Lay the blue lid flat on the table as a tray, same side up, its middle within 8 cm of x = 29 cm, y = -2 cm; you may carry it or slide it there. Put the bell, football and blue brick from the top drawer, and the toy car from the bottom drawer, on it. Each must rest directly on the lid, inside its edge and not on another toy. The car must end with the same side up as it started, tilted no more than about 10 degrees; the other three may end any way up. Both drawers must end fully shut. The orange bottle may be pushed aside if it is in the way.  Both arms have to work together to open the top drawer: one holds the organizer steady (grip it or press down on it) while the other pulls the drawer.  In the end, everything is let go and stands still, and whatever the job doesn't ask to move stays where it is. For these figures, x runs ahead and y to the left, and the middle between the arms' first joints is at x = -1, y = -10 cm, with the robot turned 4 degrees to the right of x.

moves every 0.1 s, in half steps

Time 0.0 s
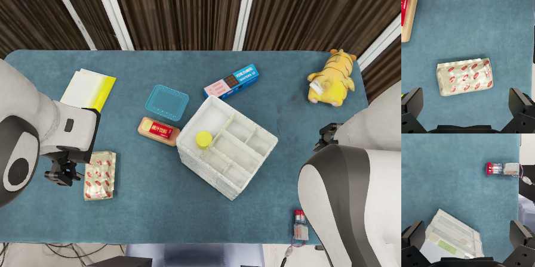C569 R562636279502600499493499400085e553553162 L434639288499600500492500400085e428553170

R495502507504502504500e508500499
R481504526512510517500e528500497
R459506551524520534500e560502498
R437510571532534555500e597504500
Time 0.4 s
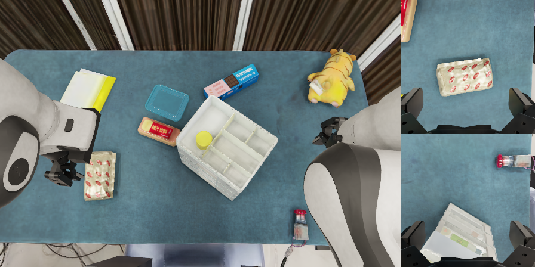C569 R560635285494600507488507401085e557553162 L434639288499600500492500400085e428553170

R422518583534546571500e625508507
R420526583528556579500e639512518
R428532576520560580500e638516528
R440536563510560575500e626520535
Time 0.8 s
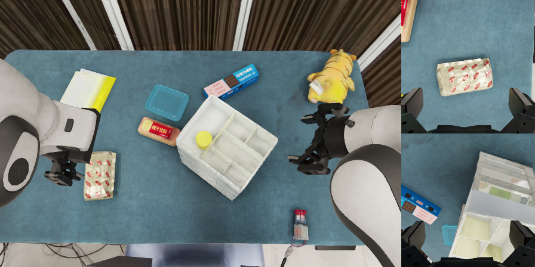C569 R551637299464588530458513410085e574554164 L435639288499600500492500400085e428553170

R452536545501552564500e604520535
R466530526497540547500e573516527
R477518510497524528500e544512514
R482508500498514516500
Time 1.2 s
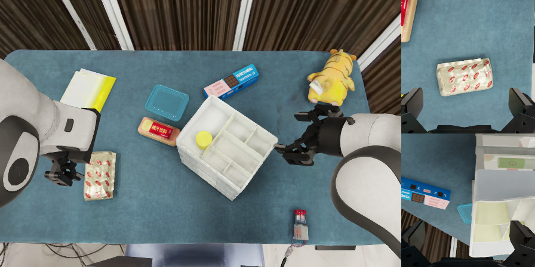C569 R548641304453580538441503419085e585556169 L435639288499600500492500400085e428553170

R485502495499506510500
R487502493499504508500
R487502493499504508500
R487502493499504508500
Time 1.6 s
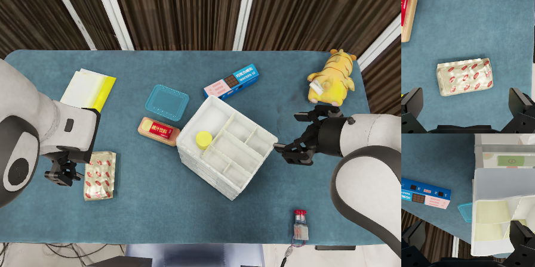C569 R548641304452579538439501421085e585556169 L435639288499600500492500400085e428553170

R487502493501502506500
R489502495
R494500497
R496498498
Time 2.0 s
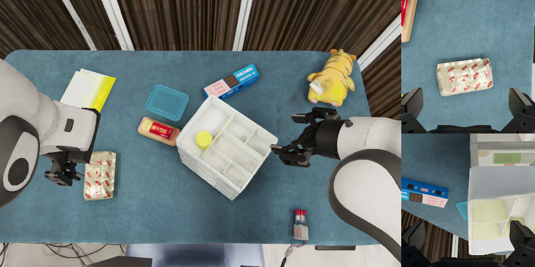C569 R546641304451578539439500421085e586556169 L435639288499600500492500400085e428553170

hold
hold
hold
hold
hold
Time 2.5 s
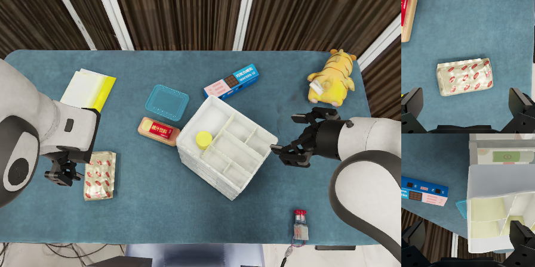C569 R546641303450578539439500421085e587557168 L435639288499600500492500400085e428553170

R500502502500500500460 L510518521500504498500
R498504502500500500460 L523536544500510496500
R496506502500500500460 L533554563497514494500
R496506502500498500464 L532554555495514494500
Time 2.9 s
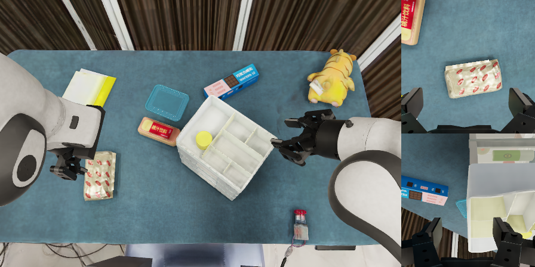C569 R546641304450577539439500421048e587557168 L436641292500600503489503401085e428551174

R496508502498498500480 L536562561491514493500
R496508502498498498488 L539562568491514491500
R498508504 L542564578493516491500
R498508504 L533552565493514491500
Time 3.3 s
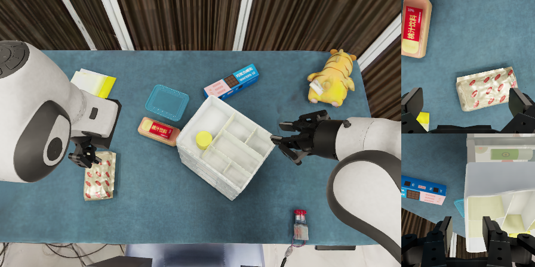C569 R545641303449577539439500421032e588557169 L441649300502600501482502402085e428547186

R499510506 L533556567493514491500
R499512506 L536558571493514491500
R499514506 L538562576493516491500
R501514506 L533554563493514493500
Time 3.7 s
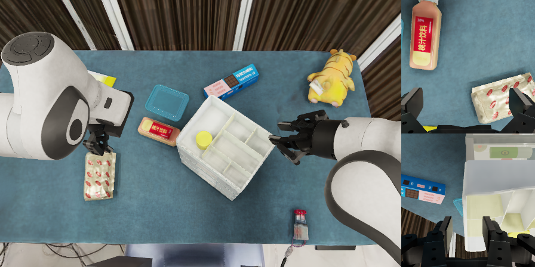C569 R544641304449577539439500421032e588557169 L446656308505600500476501403085e430545200

R501514506 L533558567493514493500
R501516508 L536562571495514490500
R499518508 L538568576495516490500
R497524512 L540578574495516490500
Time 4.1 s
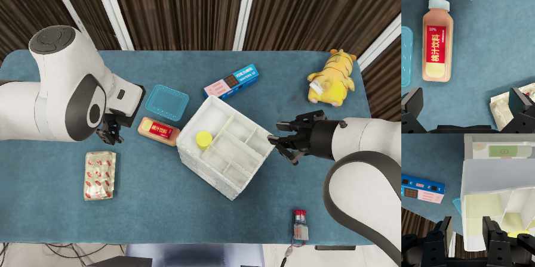C569 R543641304449577539439500421032e588557170 L450663317508600498469501405085e432545213

R493530515 L540586572495516490500
R496532517 L535580563495512492500
R494536519 L533586551495508494500
R496538519497498494500 L532584541496504496500
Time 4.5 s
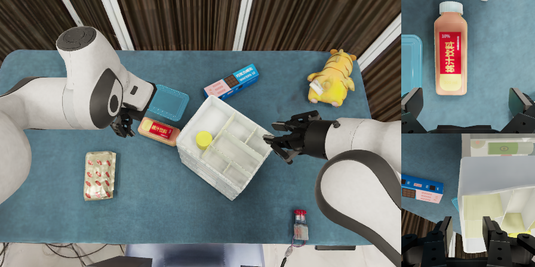C569 R541643304448576539439499421032e589556172 L454672324510599497464500407085e434547226

R498536518499498494500 L529572531
R500534516499496494500 L527568523
R502532516499496492500e476478541 L524560520
R503528514499496492500e476478537 L522552516
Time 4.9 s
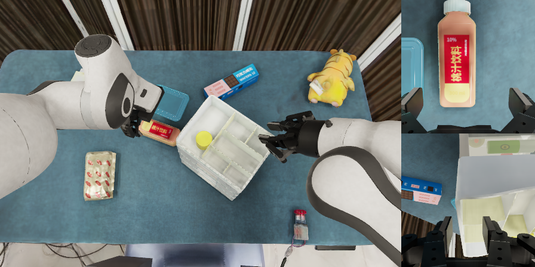C569 R539646306448576539438497421032e590555176 L458682327510599496464499407085e436550235

R505526514501496492500 L520546514
R506524515501496490500 L519542512
R503522514501496492500 L517536510
R501524514501496492500 L515528508
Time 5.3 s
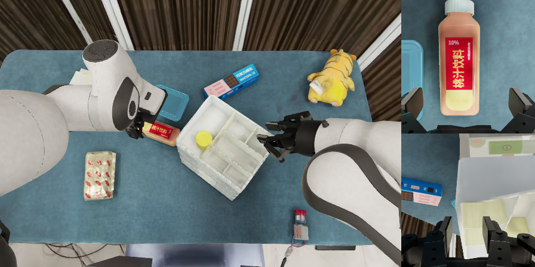C569 R538648306448576539438498422032e589554179 L459686327510599496464499407085e437551238

R502526516501496492500 L511522509
R502530516501494492500 L511516509
R502530516499494492500 L509514509
R505526514499496492500 L509514509
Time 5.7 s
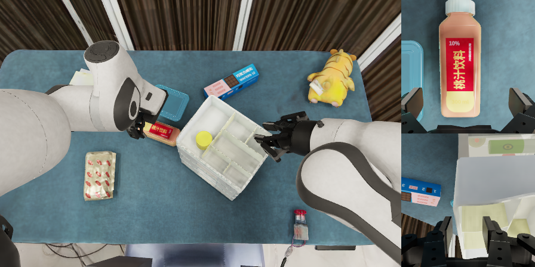C569 R537650307448576539438497422032e589554181 L459686327510599496464499407085e438552239

R507520513501496492500 L509514507
R509514513501496492500 L509514505
R511512513501496492500 L507512505
R511512513501496492500 L504508504
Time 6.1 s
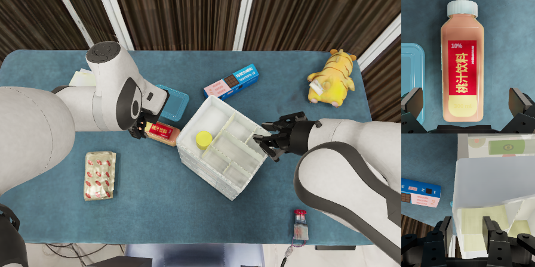C569 R537650307448576539438498422032e589553182 L460688328511599495463499407085e438552241

R511512513501496492500
R511512511499496492500
R509508511499498494500 L498494498
R505502510 L498494498
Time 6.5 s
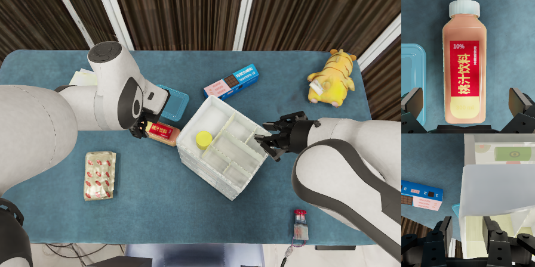C569 R538652308450577539439500421032e588552184 L461689329511599495463499407085e438553241

R503498506 L498496496
R498496502 L498496496
R496496498 L498496496
R494496497 L498496496
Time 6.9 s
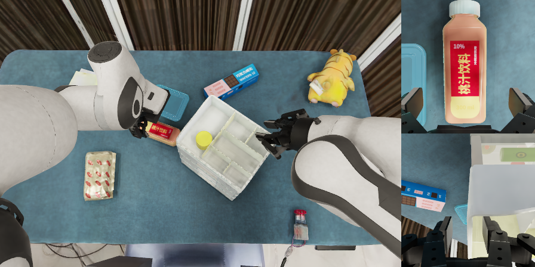C569 R539652309451578539439501421032e587552185 L461689329511599495463499407085e438553241

R493498495 L498496496
R495498494 L498496496
R496498496 L498496496
R498496496 L498496496
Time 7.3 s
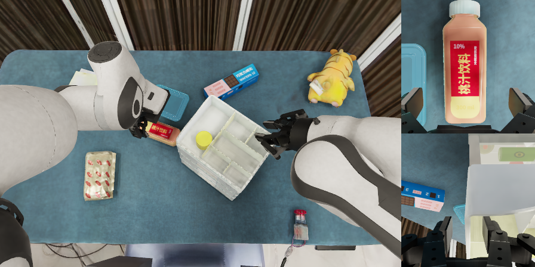C569 R538652309450578538439500421032e587552185 L461689329511599495463499407085e438553241

R498496496 L498496496
R498496498 L498496496
R500496498 L498498496
R500496498 L497498494
R500496498 L497500494
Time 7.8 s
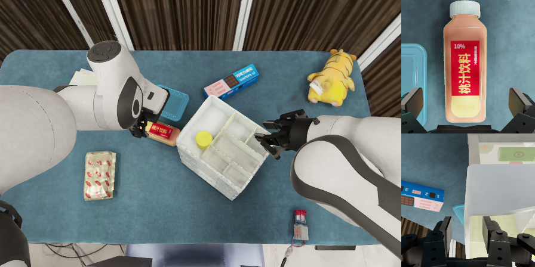C569 R538652309450578538439500421032e587552185 L461688329511599495463500407085e438553241

R500496498 L498500496
R500496498
hold
hold
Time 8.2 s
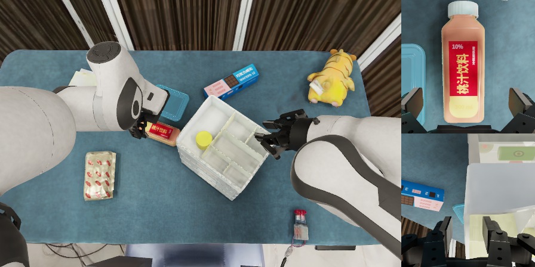C569 R538652309450578538439500420032e587552185 L461688328511599495463500407085e438552241

hold
hold
hold
R502502498
R502504498
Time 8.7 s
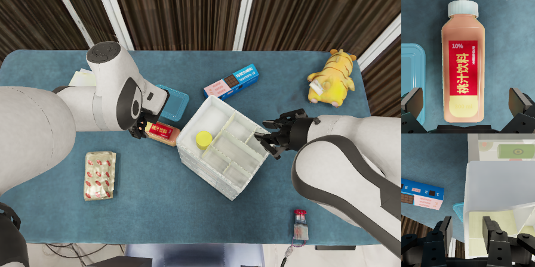C569 R538652309450578538439500420032e587552185 L460688328511599495463500407085e438552241

R502504498500500500468 L504522500500500500490
R502504498500500500468 L510544501500500500490
R502504498500500500469 L512562501500500500491
R502504498500500500485 L517574504
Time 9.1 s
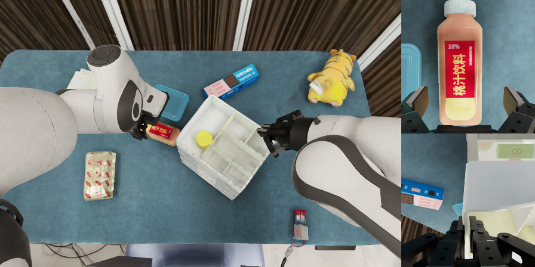C569 R538652309450578538439500420005e587552185 L460691327511599495464499407075e438553242

R502504498 L519574508
R502504498500500500495 L521568510
R502504498500500500495 L519558512
R502504498 L517548512
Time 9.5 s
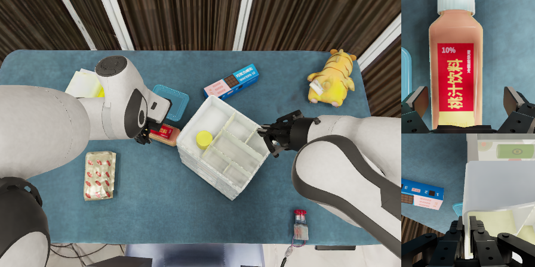C569 R538652309450578538439500420005e587552185 L461698326511599494464499407075e440556247

R502504498 L516536514
R502504498 L516532516
R502504498 L518532516
R502504498 L518534516
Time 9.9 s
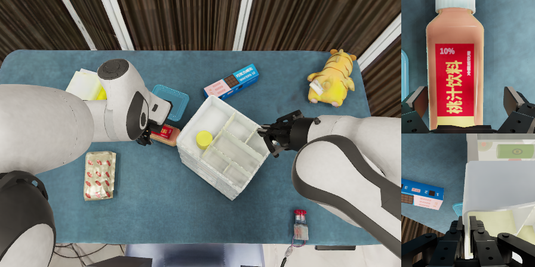C569 R538652309450577538439500420005e587552185 L461700326511599494464499407075e440557248

R502504498 L518538514
R502504498e490496501 L518538514
Re490496501 L515534512
L516530514
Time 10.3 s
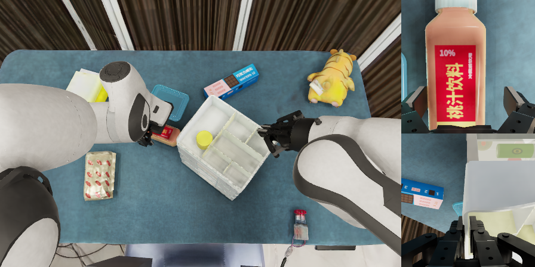C569 R538652309449577539439499421005e587552184 L462703326511599495464499407075e440558249

L514524515
L514522515
L514522515
L514522515
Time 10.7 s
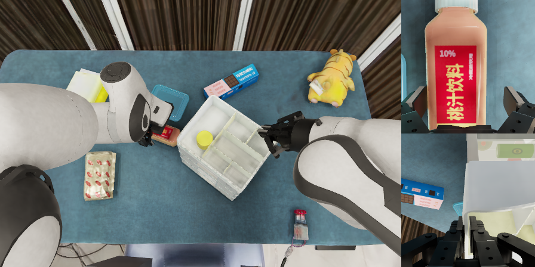C569 R538652309449577539439500421005e587552184 L462703326511599495464499407075e441558250

L514520515
L509514511
L507508507
L502500504
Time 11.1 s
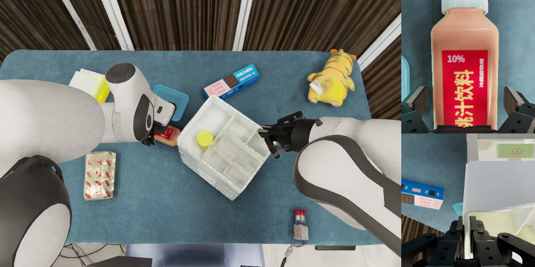C569 R538652309449577539439500421005e587552184 L463706328511599495463499407075e441560253

L500494500
L498492498
L498494496
L498494496
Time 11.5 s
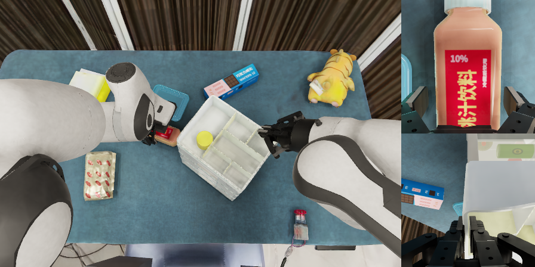C569 R538652309449577539439500421005e587552184 L464706328511599495463500407075e441560253

L498494496
L498494496
L498494496
L498494496
L498494496
L498494496500500500460
L497496494500500500460
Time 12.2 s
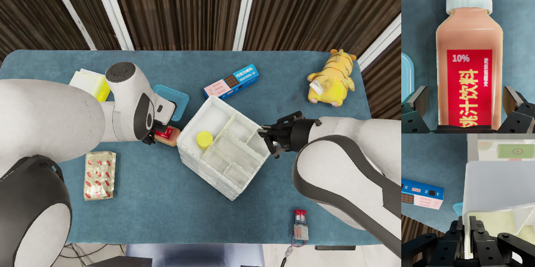C569 R538652309449577539439500421005e586552184 L464706329511599496463500407073e441560253

L497498492500500500460
L497500494500500500460
L498500496500500500460
L500500498500500500460
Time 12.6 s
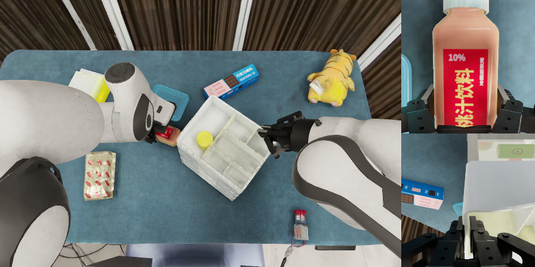C569 R538652309449577539439500421005e586552184 L464705328511599495464500407054e441560252

L500500498500500500460
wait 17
L483500508500516500490
L467500513500530500490
L450500521500542500490
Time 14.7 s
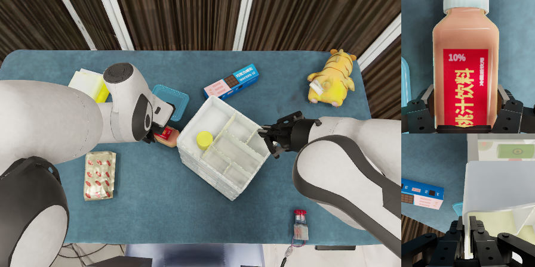C569 R538652309449577539439500421005e586552184 L463705328511599495458501409054e441560252

L438500527498548502490
L435500531498552502490
L437500535498552502490
L442502538498552502490
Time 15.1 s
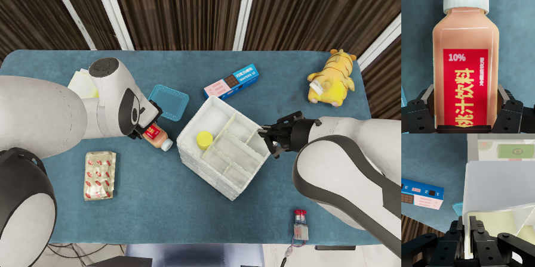C569 R538652309449577539439500421005e586552184 L454705330510599494437502422054e437560253

L444504540496552502490
L446508542496554502490
L446510544496554502490
L444512546496554502490
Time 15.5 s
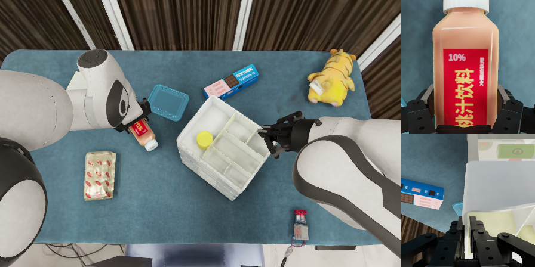C569 R538652309449577539439500421005e586552184 L444704333508599491417502444054e434560255

L444514546496552502490
L442514546496552502490
L442512546498554504490
L444512544498550504490
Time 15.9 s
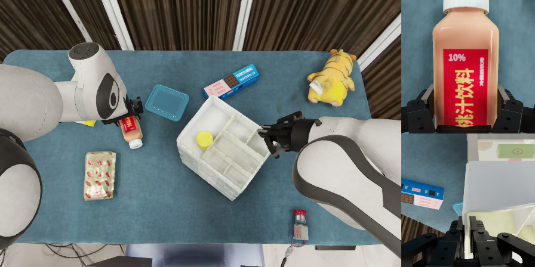C569 R538652309449577539439500421005e586552184 L436704338505599490405501468054e431562257

L450510541496544502490
L458510539496538502490
L469510531496526502490
L475510529496522504490
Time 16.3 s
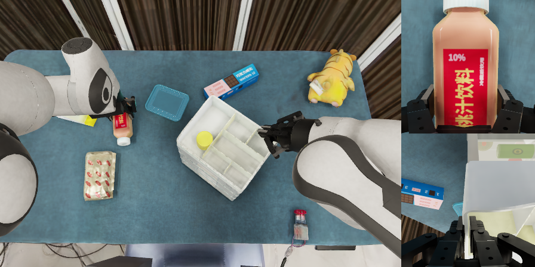C569 R538652309449577539439500421005e586552184 L431704340503599490401502483054e428564259

L477510527496520504490
L477510527496520504490
L475510527496518502490
L473510527496518502490
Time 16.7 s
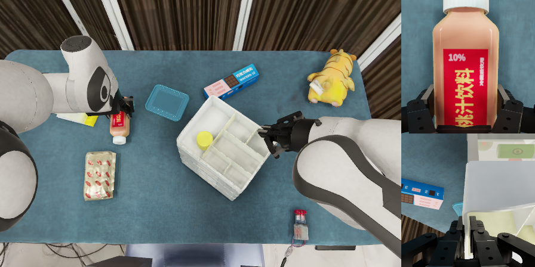C569 R538652309449577539439500421005e586552184 L429704342502599489400501493054e428565260

L471510527496518502490
L476508525496514504490
L482508522496510504490
L488508519496506504490
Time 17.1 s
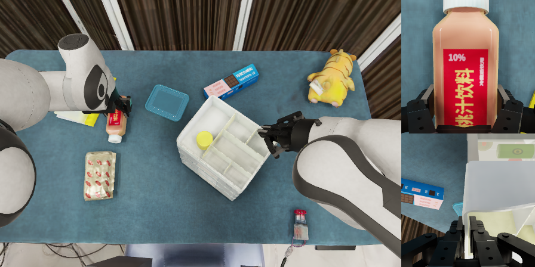C569 R538652309449577539439500421005e586552184 L426704343501599489400501499054e427565260

L490508517496504502490
L490508517
L490508515
L490508515
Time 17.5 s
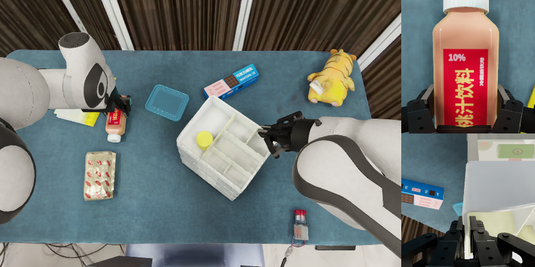C569 R538652309449577539439500421005e586552184 L426705344501599488400501500054e426566261

L493508513
L497506506
hold
hold
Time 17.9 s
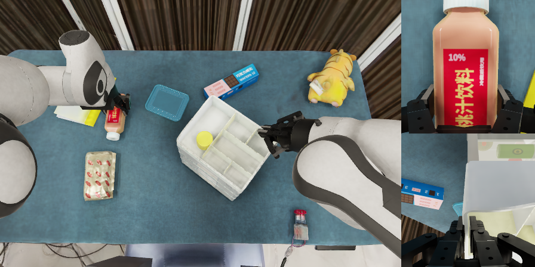C569 R538652309449577539439500421005e586552184 L425705346500599488400500501054e425567263

L504500496
L504500496
L504500496
L502500496
L502500496
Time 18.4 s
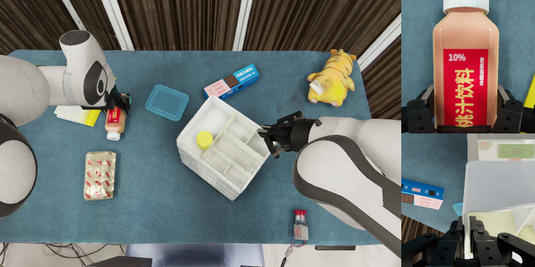C569 R538652309449577539439500421005e586552184 L425706346500599488400500500054e425567263

L502500496
L502500496
L502500496
L500500496500500502531
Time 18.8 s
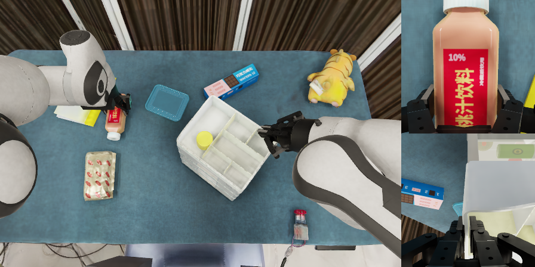C569 R538652309449577539439500421005e586552184 L425706346500599488400500500054e425567263

L500500496500500502531
L500500496500500500531
L500500496502500500523
L500498498502500500511
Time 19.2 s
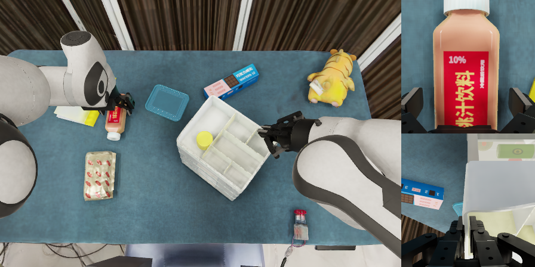C569 R538652309449577539439500421005e586552184 L425706345500599487400500500085e425567263

hold
L500496502
L500496502
L500496500
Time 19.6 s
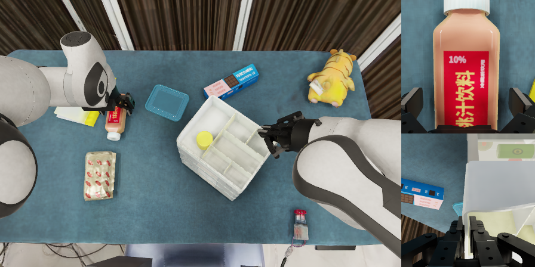C569 R538652309449577539439500421005e586552184 L425706345500599488400500500085e425567262

hold
hold
hold
hold
